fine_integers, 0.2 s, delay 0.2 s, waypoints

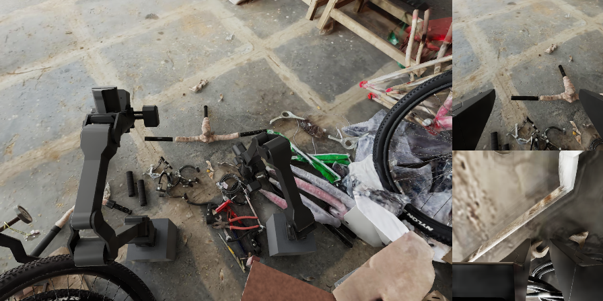R 281 -127 13, 0 -1 -100, -93 -38 0, 15. L 350 269 486, 77 1 -63, 0 -100 -1, 86. Camera -132 -4 1119, 46 -3 -89, -5 -100 1
28109,-12659,1279,26062,-17470,54,1535,34980,26878,48627,-28321,28,-13403,8600

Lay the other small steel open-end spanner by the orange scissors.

27870,-14250,1328,24454,-19613,-58,0,34963,26877,48651,-28318,29,-13410,8600
